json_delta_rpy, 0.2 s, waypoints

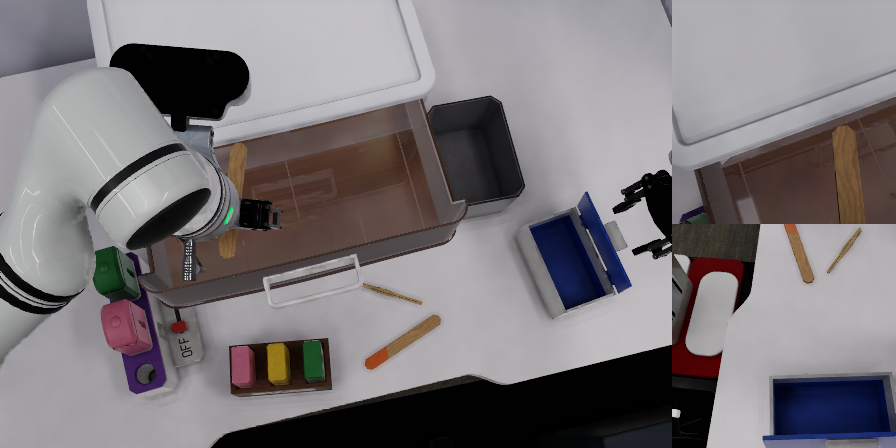R 312 -372 152, -4 32 -95, 99 13 0, 49. L 373 85 314, 21 -5 -98, -27 -96 -1, 15. Camera 159 27 978, 27 -6 -96, -21 -98 0

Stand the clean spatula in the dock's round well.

{"right": {"position": {"x": -0.1, "y": -0.1, "z": 0.0}, "rotation": {"roll": -0.1, "pitch": 0.1, "yaw": 0.1}, "grip": 0.80}, "left": {"position": {"x": -0.1, "y": 0.3, "z": 4.9}, "rotation": {"roll": 0.0, "pitch": -0.2, "yaw": 0.2}, "grip": 0.00}}
